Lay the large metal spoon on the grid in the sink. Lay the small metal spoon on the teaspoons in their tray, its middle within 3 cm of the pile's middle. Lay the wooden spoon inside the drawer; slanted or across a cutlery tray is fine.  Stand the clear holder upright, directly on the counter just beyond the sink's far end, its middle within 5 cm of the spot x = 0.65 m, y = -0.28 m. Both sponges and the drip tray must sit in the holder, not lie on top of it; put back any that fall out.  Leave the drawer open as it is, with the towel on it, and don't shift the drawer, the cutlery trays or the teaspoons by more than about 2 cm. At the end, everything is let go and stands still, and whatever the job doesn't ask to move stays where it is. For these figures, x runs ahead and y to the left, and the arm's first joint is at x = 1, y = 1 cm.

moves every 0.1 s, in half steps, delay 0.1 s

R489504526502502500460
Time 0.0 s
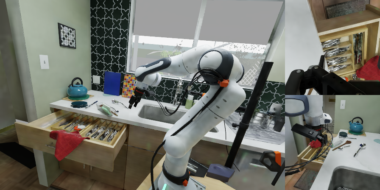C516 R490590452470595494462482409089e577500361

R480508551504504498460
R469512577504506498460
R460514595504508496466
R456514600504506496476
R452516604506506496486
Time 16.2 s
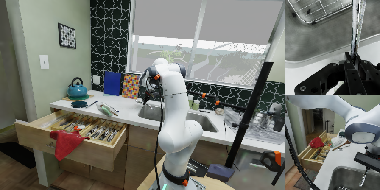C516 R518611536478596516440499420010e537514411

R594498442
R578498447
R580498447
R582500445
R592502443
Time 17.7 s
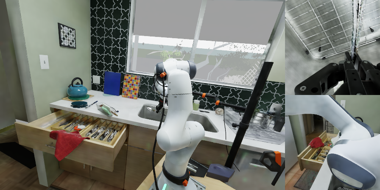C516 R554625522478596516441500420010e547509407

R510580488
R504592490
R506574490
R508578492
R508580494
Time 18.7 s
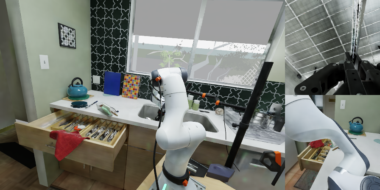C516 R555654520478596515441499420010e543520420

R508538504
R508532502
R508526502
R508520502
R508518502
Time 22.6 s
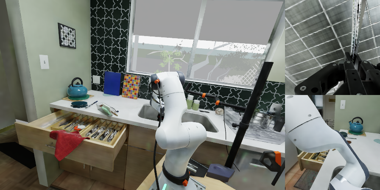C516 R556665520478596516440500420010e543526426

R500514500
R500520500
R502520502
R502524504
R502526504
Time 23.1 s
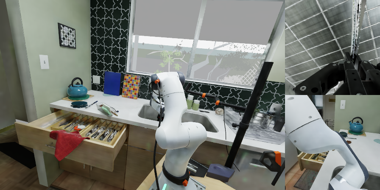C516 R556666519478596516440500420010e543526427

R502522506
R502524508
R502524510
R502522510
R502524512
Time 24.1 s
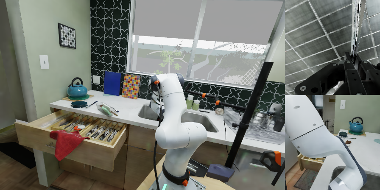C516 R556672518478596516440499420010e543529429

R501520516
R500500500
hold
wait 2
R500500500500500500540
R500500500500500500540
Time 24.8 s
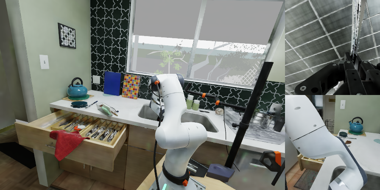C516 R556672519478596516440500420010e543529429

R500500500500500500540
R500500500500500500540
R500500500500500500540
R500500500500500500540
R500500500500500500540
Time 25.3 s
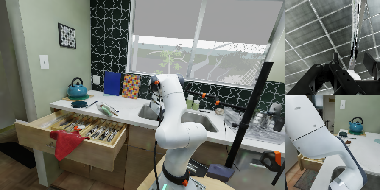C516 R556672519478596516440500420053e543529429

R500500500500500500531
R500500500500500500522
R500500500500500500512
hold
hold
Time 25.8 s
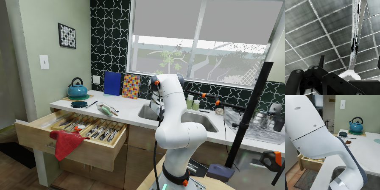C516 R556672519478596516440500420089e543529429

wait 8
R488474496498500498500
R478446493
R460406486494502494500
R447374478492502492500
R435350468490502492500
R431340461490504494500
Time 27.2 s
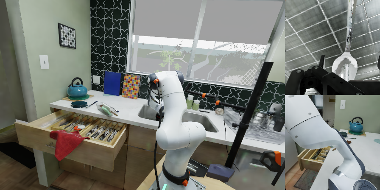C516 R551661520482597516441502419088e540523423

R426344453488504494500
R424352449486506491500
R410368447486506491500
R398382448488506492500
R400410452490506494500
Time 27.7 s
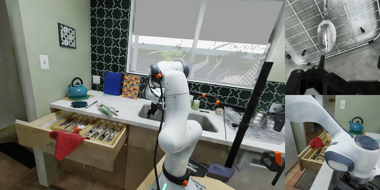C516 R535634516486598512441501420088e539510406

R410434457492506494500
R421452461492506494500
R449470470492506492500
R449472472492506492500
R443470476494506492500
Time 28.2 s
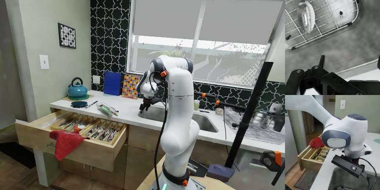C516 R516623510487599510440500420088e539506397

R431466477494506492500
R443468484494506492500
R439466484494506492500
R435464483494506492500
R425462483494504492500
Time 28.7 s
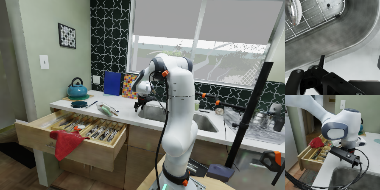C516 R504619506489599508439499421088e538505395

R439466486496504492500
R437466486496504492500
R435466485496506490500
R427464483494506490500
R438468488496506490500
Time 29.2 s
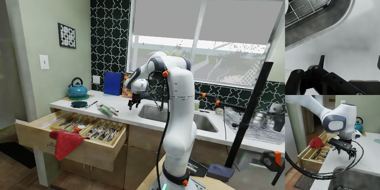C516 R490613502490599506439499421088e536505393

R436470490496506490500
R434472491496506488500
R426470491496506488500
R438478498496506488500
R436480500498506488500
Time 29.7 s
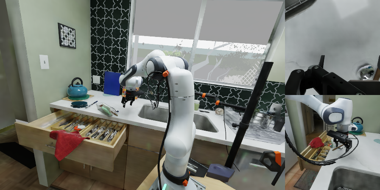C516 R475607498490599504438497422088e533505392

R434480499499506486500
R424478497499506486500
R436480500499506486500
R434480501499506486500
R432480501499506486500
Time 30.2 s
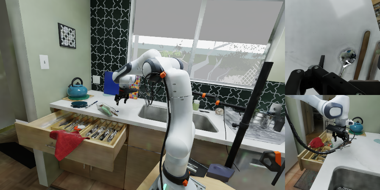C516 R462602494492600503438497422088e528507393

R424478499499506486500
R436482502499506486500
R430484501499506486500
R426484501499508486500
R420484499498508488500
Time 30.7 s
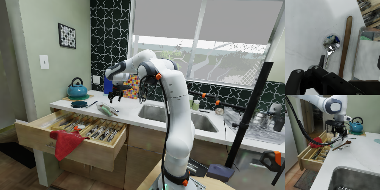C516 R449598491494600501438497422088e522511394

R430488501500508488500
R434496503500506488500
R444502506498506490500
R450506506498506490500
R456508506498508492500
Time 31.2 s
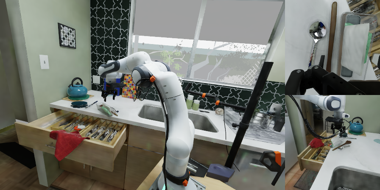C516 R437595489496600500437498422088e516515396

R462508507498508492500
R468506507498508492500
R472506505498506494500
R474506505500506494500
R476506503500506494500
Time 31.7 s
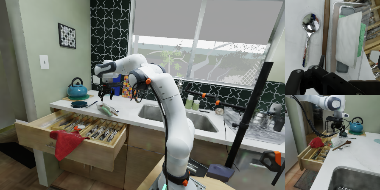C516 R430595489498600500437499422088e511519398

R478506503498508494500
R484506503498508494500
R488508504498506494500
R494508504498506494500
R496508504498506494500
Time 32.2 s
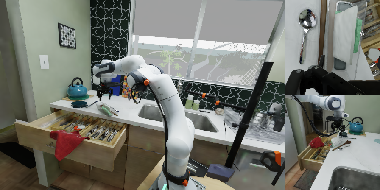C516 R428595489498600500437499422088e510521399

R498508504498506494500
R498506504498506494500
R498506504498506494500
R498508504498506494500
R498508504498508496500
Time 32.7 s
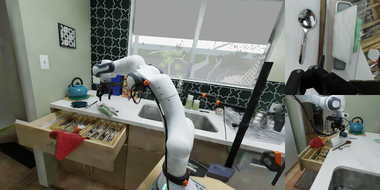C516 R427595489498600500437499422088e509522399

R500508504498508496500
R500508506500508496500
R500508506500506494500
R500508506500506494500
R500508506500506494500
R500508506500506494500
R500508506500506494500
R500506506500506496500
R502504506
R504502506
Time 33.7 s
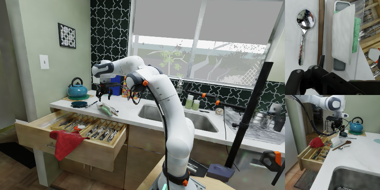C516 R427596489499600500435499424088e508523400

R506500504
R506498504
R506498504
R506498502
R504498502
R504498502
R504498502
R508526504
R512548504500504498500
R514558505
R510562504
R506556502
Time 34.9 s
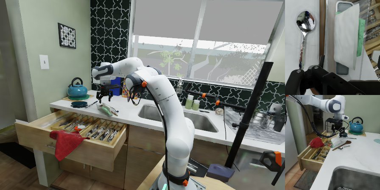C516 R428601490501600499434500425088e507524401

R504546500
R502536498
R502524498
R500520498
R500518498
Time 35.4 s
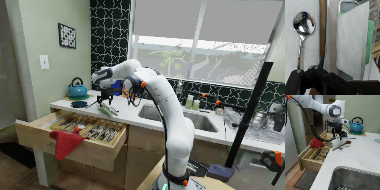C516 R428609490502600499434500425088e506525401

R500522498
R500524498
R500524498
R500518498
R500512498
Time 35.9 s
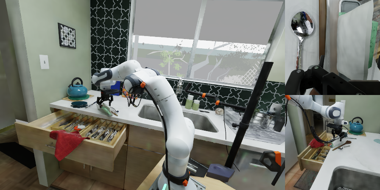C516 R428612490502600499434501425088e506526401

R500506496
R500504496
R500502494
R500500494
R500498494
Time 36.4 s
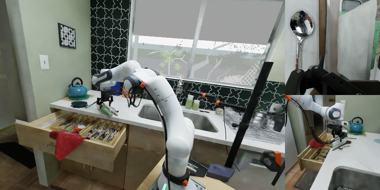C516 R428613491501600500434501425088e506526401

R502498494
R502498494
R502498494
R502498494
R502498494
R502498494
R502496492
R502494492
R500494494
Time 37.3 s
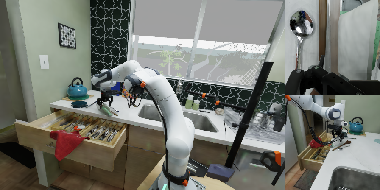C516 R428613491501600500433501425088e506526401

R500496494
R500496494
R500498494
R500496496
R500496496
R500496496
R500496496
R500496496
R500496496
R500498496
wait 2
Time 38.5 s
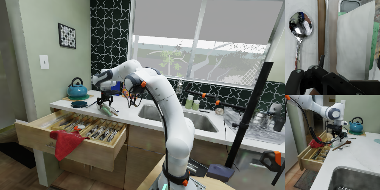C516 R428613490500600500433500426088e507525401

hold
hold
R500500500500500500460
R500500500500500500460
R500500500500500500460
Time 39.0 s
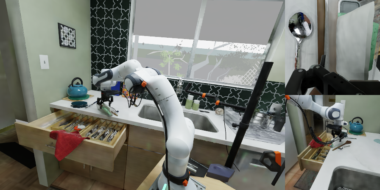C516 R428613490500600500433500426081e507525400

R500500502500500498460
R500500502500500498460
R500500502500500498460
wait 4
R502480502
R504462504
R525440517
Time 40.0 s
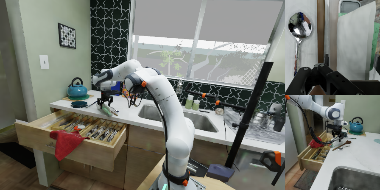C516 R428613490500600499433500426076e507524401

R547420534
R570426549
R586440557
R594456560
R570474541
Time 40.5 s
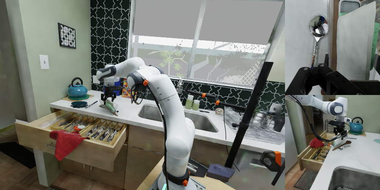C516 R436603496500600500433499426076e510522402

R569486537
R571494535
R582494541
R569492535
R573496537
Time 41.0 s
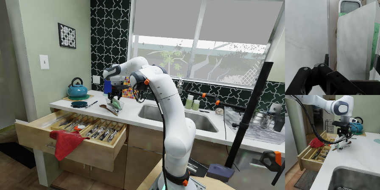C516 R448602504500600499433500426076e514521404

R575502539
R580508543
R584518549
R578522549
R566524543
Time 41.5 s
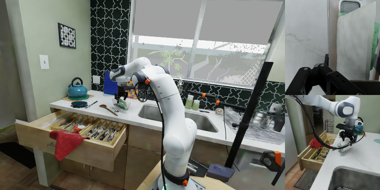C516 R462605512502600498433500426076e517521407

R551526536
R537524529
R527522525
R521520525
R515516523
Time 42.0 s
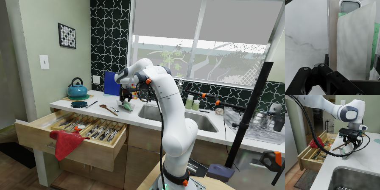C516 R471609516502600498433500426076e519521409

R513514523
R513512521
R513512523
R513514523
R513512523
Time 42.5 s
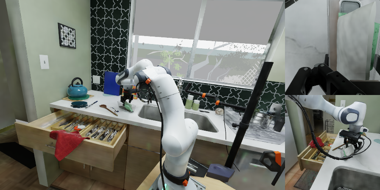C516 R474612518502600498433500426076e519521410

R509510518
R507506516
R505506514
R505506514
R505506514
R505506514
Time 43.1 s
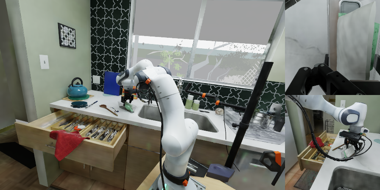C516 R474613518501600499433500426076e519522410

R504504512
R504504508
R502502506
R500502504
R500502504
